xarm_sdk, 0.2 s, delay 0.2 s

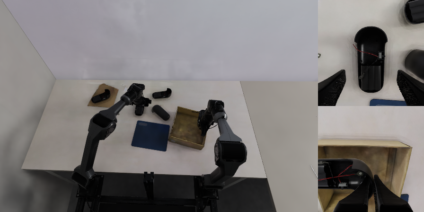R 292 -290 135, 1 5 -100, -96 26 0, 5. L 474 84 79, 27 -1 -96, -8 -100 -1, 80. Camera -166 -36 1053, 54 -1 -84, 2 -100 2
right.set_servo_cartesian([291.6, -290.5, 134.8, 179.9, 3.2, -105.4])
right.set_gripper_position(44)
left.set_servo_cartesian([474.4, 83.7, 79.4, -179.5, -15.9, -4.9])
left.set_gripper_position(684)

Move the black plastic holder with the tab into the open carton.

right.set_servo_cartesian([288.0, -289.5, 116.4, 178.8, 2.9, -105.6])
right.set_gripper_position(0)
left.set_servo_cartesian([474.4, 83.8, 79.4, -179.5, -15.9, -4.9])
left.set_gripper_position(686)
